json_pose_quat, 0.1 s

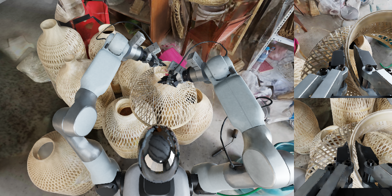R 425 -21 928, 29 71 -64, 93 -38 0, 11. L 539 -51 925, 22 -73 -64, -95 -30 1, 14. Camera -103 31 1614, 53 1 -85, 1 -100 -1
{"right": {"position": [0.425, -0.021, 0.928], "rotation": [0.237, -0.752, -0.505, -0.352], "gripper": 0.011}, "left": {"position": [0.539, -0.051, 0.925], "rotation": [0.253, 0.731, -0.536, 0.339], "gripper": 0.014}}

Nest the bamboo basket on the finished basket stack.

{"right": {"position": [0.424, -0.021, 0.926], "rotation": [0.238, -0.752, -0.505, -0.350], "gripper": 0.000}, "left": {"position": [0.542, -0.048, 0.926], "rotation": [0.252, 0.732, -0.534, 0.340], "gripper": 0.000}}
